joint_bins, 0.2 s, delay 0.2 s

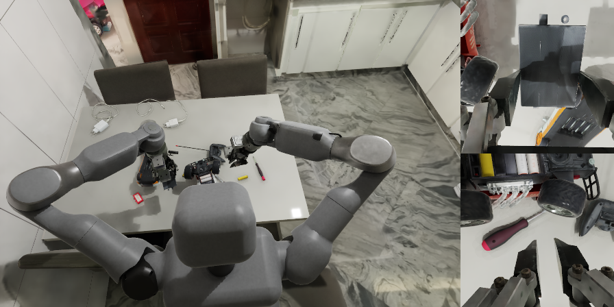R joints 71 48 -102 107 58 -23 -45, 451 -61 163, 11 38 -92, 96 21 20, 18. L joints 102 48 -73 -108 -20 -31 68, 410 213 162, 0 1 -100, -24 97 1, 55. Camera -143 -23 1163, 55 -3 -84, -8 -100 -1

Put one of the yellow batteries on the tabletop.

117 143 137 139 141 117 165 51 128 128 128 128 128 128 128 40
